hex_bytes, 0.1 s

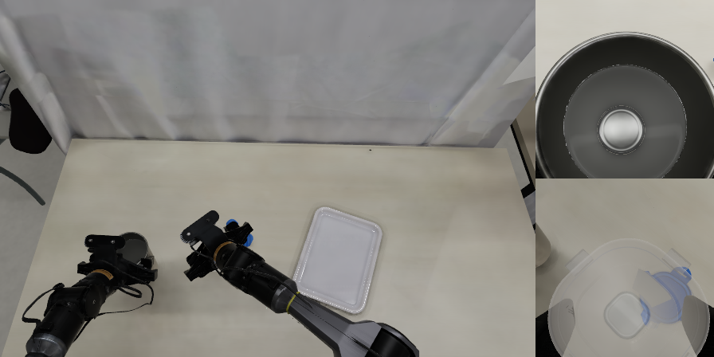R -123 808 266, -38 81 45, 76 0 65, 78. L -307 840 240, 6 82 58, 99 0 -10, 81. Camera 992, 0 88 47, 100 -1 0

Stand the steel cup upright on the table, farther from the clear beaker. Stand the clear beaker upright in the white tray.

7B18997B47DA7FB83A49489780B8787FE7FD7F841C
